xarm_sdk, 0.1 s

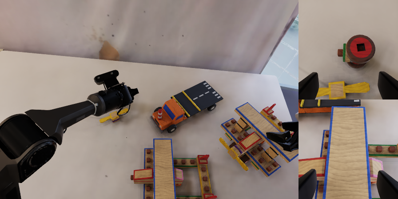R 357 -399 178, 51 48 -71, 61 -79 -8, 71. L 453 159 123, 53 30 -79, 51 -86 2, 74. Camera 2 -36 733, 60 8 -79, 13 -99 0
right.set_servo_cartesian([357.4, -399.3, 178.0, -173.4, -44.0, 33.3])
right.set_gripper_position(604)
left.set_servo_cartesian([453.0, 159.3, 122.8, 178.5, -37.8, 31.9])
left.set_gripper_position(627)

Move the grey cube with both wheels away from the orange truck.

right.set_servo_cartesian([357.5, -399.3, 177.9, -173.4, -44.0, 33.3])
right.set_gripper_position(602)
left.set_servo_cartesian([471.3, 151.3, 125.3, 179.4, -43.9, 28.4])
left.set_gripper_position(624)
